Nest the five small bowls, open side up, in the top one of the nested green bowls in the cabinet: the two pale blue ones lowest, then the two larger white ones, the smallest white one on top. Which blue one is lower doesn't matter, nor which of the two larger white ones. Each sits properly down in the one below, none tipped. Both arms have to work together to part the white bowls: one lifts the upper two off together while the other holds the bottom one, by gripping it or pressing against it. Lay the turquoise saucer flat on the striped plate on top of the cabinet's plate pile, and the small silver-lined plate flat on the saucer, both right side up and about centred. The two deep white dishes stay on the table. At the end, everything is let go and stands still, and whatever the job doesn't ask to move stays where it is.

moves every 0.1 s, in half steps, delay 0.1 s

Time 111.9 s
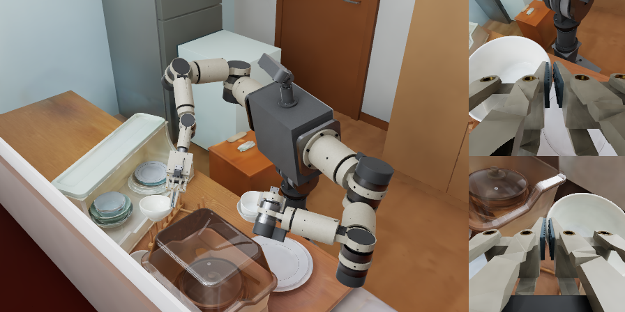C534 R447763562482557420402487512003e450693685 L535762563504570572596516478005e585720475 E492556

R346508525501564492497e512514475
R365514543503562493497e514514475
R387522557504558491497e513514477
R412526564506552490497e512512481
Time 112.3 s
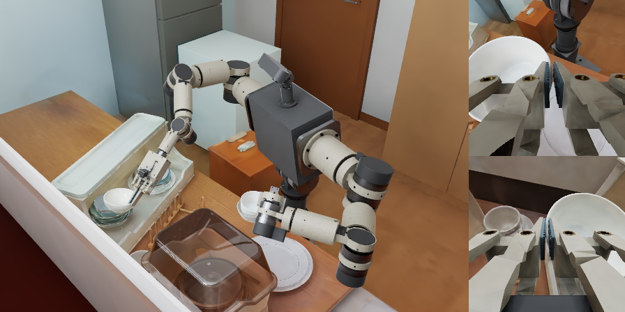C534 R413765569449560438420492559003e452696679 L535762563504570572596516478005e585720475 E492556

R435528567509546488497e511510483
R456528562507538488497e510508487
R471524551506530491497e508506490
R483518536505520493497e506504491
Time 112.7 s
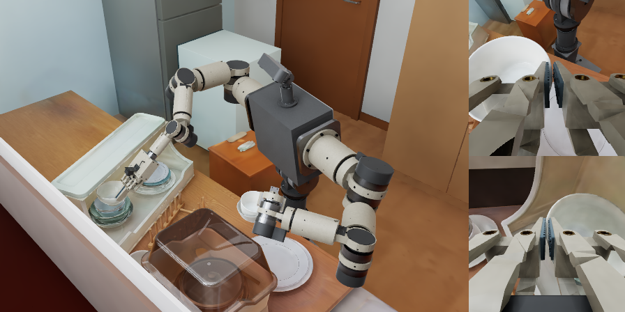C534 R399771583437568462443494582003e455698675 L535762563504570572596516478005e585720475 E492556

R494510521502510494497e503500497
R499502508e500500500
hold
hold
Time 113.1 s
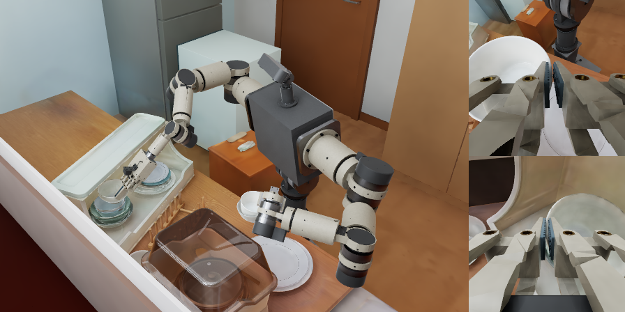C534 R398773588437570468449494586003e455699675 L535762563504570572596516478005e585720475 E492556

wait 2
R497500501
R495502502
R490506503
R487510506
R484512507
